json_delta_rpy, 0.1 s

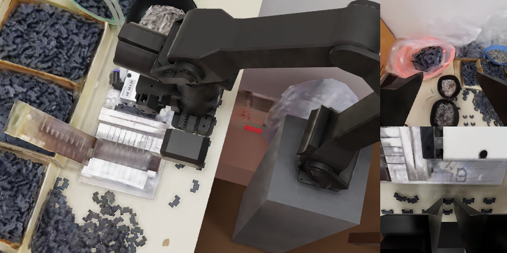R 200 -246 14, 0 -1 -100, 0 -100 1, 15. L 358 213 280, 77 -2 -64, -1 -100 2, 86. Camera 143 -2 756, 8 -29 -95, -96 -26 -1

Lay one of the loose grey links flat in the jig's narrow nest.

{"right": {"position": {"x": 0.1, "y": 0.1, "z": 5.8}, "rotation": {"roll": 0.0, "pitch": 0.1, "yaw": 0.0}, "grip": 0.14}}
